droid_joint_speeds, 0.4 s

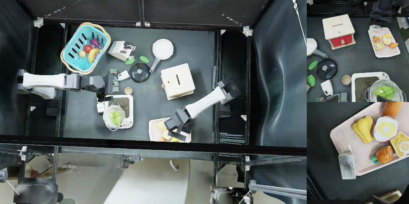R joints 25 91 69 -71 -4 -39, -103 -255 105, -3 -8 -100, 35 93 -8, 59. L joints 1 73 74 -43 1 0, -10 123 242, -3 -75 -67, -100 3 1, 73. Camera -393 -87 2214, 17 0 -99, 1 -100 0

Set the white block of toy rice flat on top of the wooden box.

[0.35, 0.09, -0.33, 0.47, 0.11, 0.16, 0.22, 0.00, 0.00, 0.00, 0.00, 0.00, 0.00, 0.02]
